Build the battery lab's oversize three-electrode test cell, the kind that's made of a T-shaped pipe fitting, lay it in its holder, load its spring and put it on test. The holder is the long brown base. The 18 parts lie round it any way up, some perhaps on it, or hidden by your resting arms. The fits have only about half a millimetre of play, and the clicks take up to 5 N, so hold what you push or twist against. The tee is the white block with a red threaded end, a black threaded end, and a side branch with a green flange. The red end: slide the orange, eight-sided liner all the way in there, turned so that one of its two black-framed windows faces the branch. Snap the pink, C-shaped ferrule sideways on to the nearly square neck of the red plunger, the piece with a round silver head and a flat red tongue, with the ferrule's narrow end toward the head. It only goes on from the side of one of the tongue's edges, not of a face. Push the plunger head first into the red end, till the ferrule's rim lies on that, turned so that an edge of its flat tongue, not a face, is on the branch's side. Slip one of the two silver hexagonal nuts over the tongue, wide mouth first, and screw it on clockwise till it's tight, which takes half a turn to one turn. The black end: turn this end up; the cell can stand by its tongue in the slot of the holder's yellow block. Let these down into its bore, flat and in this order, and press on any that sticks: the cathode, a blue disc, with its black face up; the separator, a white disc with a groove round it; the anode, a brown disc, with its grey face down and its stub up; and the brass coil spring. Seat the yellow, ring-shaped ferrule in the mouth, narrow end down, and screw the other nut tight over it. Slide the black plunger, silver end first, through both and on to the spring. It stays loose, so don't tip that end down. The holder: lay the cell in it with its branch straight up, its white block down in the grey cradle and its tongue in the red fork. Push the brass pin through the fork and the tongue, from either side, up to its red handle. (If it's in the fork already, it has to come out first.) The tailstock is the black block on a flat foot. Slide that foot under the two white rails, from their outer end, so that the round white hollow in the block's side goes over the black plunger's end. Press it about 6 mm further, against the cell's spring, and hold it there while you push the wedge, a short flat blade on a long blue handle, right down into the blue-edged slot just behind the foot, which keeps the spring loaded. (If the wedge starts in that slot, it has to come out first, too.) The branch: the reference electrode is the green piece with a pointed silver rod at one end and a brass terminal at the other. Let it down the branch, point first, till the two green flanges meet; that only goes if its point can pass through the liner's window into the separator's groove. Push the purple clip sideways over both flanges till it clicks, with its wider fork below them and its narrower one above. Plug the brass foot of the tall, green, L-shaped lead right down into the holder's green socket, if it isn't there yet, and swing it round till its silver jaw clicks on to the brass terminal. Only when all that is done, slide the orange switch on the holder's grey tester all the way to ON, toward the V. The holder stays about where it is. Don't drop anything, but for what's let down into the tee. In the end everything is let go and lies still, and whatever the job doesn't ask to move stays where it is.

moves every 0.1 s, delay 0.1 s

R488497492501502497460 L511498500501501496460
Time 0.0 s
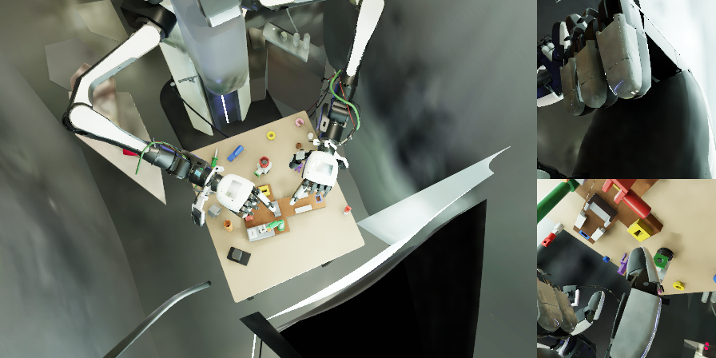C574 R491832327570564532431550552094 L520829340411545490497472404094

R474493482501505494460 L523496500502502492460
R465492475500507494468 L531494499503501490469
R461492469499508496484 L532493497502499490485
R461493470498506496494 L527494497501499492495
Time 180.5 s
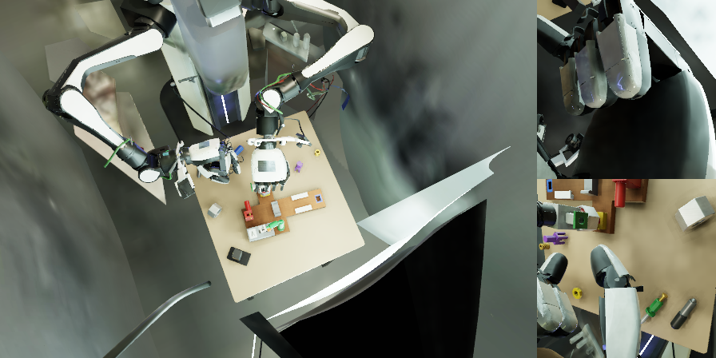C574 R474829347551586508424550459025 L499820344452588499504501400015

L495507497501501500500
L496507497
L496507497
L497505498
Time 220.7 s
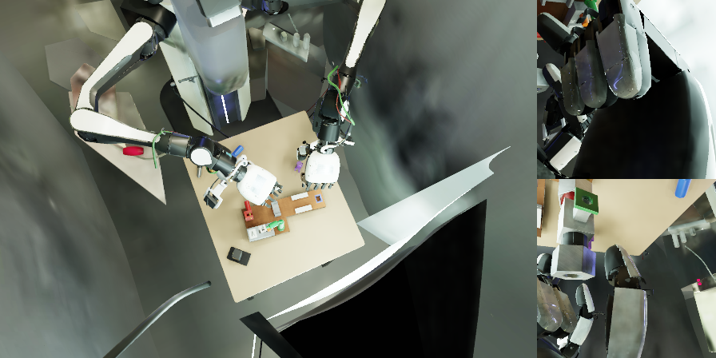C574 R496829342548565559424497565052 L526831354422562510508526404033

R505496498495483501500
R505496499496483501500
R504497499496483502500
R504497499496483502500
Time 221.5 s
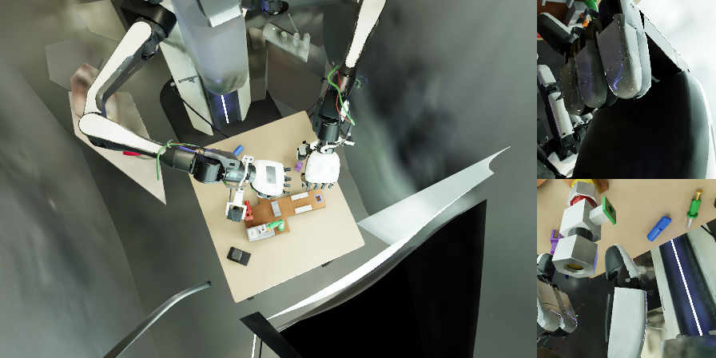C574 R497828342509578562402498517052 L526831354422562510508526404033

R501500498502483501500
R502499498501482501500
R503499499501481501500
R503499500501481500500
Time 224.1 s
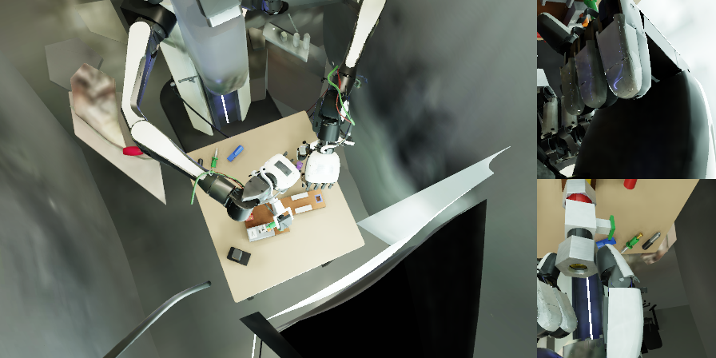C574 R498827342452572551420489441037 L526831354422562510508526404034

R500500500500500499493
hold
hold
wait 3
R499501500501504495490
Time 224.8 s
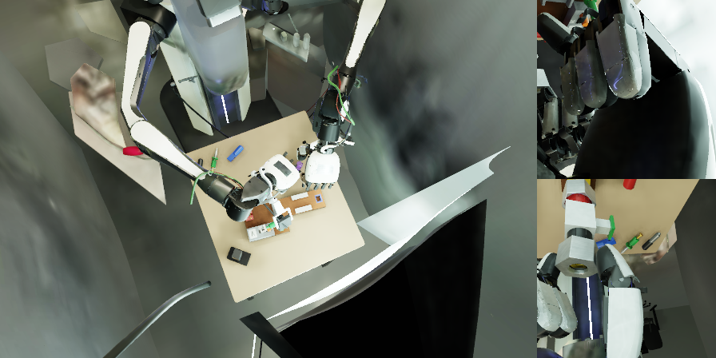C574 R498827342452572551420489441037 L526831354422562510508526404034

R498502499501508489490
R495502497500515492490
R495502497500520498490
R496502498499520500490
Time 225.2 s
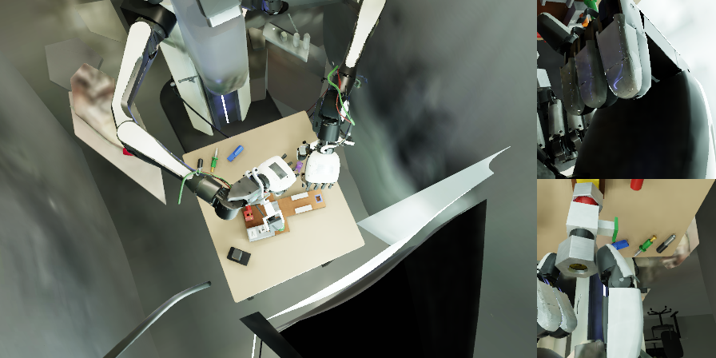C574 R498827342467575557412497453037 L526831354422562510508526404034

R496501498499520500490
R496501498499520500490
R497501498499520499490
R497501499499520499490
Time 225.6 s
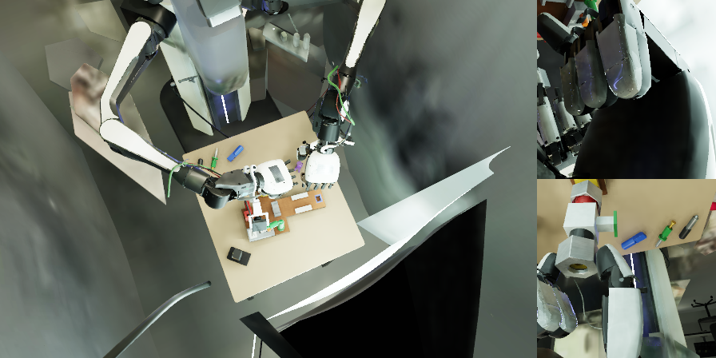C574 R498827342484575564402497479037 L526831354422562510508526404034

R497502499499520500490
R497502500498519500490
R497501500498519500490
R498501500498519499490
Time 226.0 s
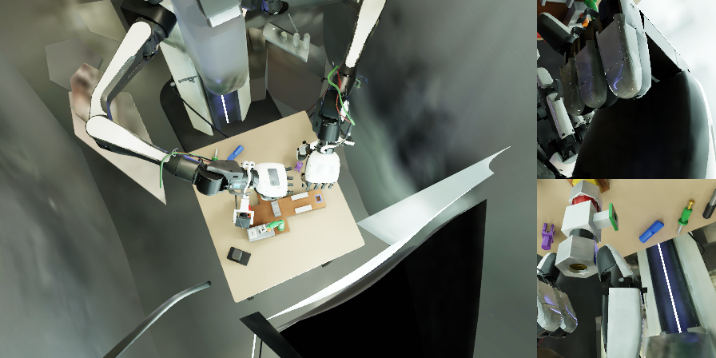C574 R498827341503575566400497507037 L526831354422562510508526404034

R498501500498518499490
R498501500498518500490
R498502501498518500490
R499501501497517500490
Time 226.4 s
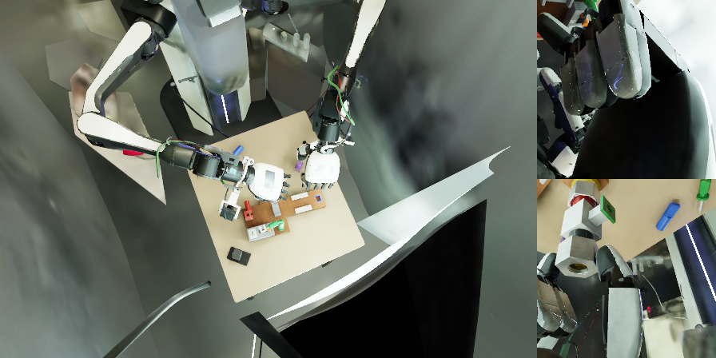C574 R498827341522575563407497536036 L526831354422562510508526404034

R498502501497516500490
R499502502497516501490
R499502503497517501490
R499502504498517501490
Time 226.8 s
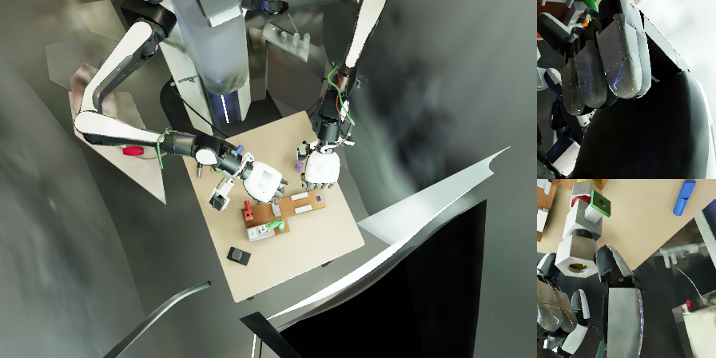C574 R497828341539575554420498560036 L526831354422562510508526404034

R499502503498517502490
R500502503499518502490
R500502503499518501490
R501501503499518501490
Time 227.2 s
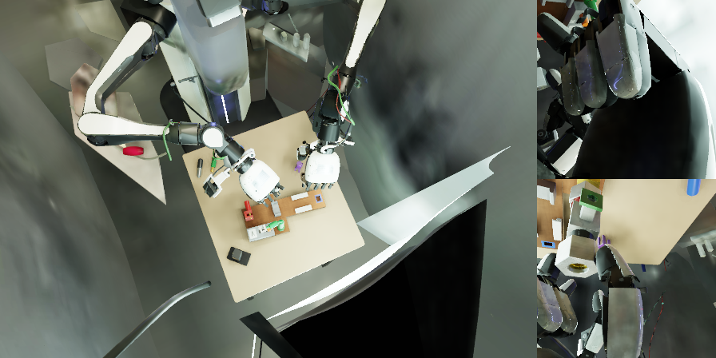C574 R497828341552575541439498579036 L526831354422562510508526404034

R501502503499518502490
R501501502499519502490
R501501502499519501490
R502501503499519501490
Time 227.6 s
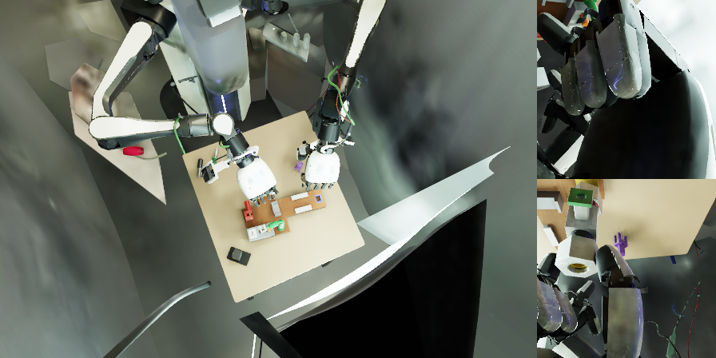C574 R497828341561575526463498593036 L526831354422562510508526404034

R502501503499519501490
R503500503499510501490
R503500502
R502500501
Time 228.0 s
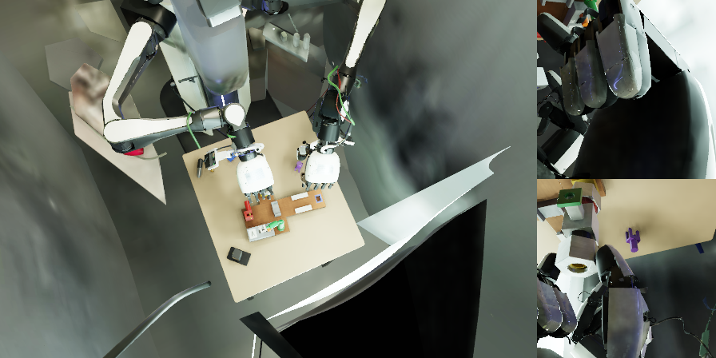C574 R497828342564576513482499598036 L526831354422562510508526404034

hold
hold
hold
R501500500500500500529
R500500500500500500529
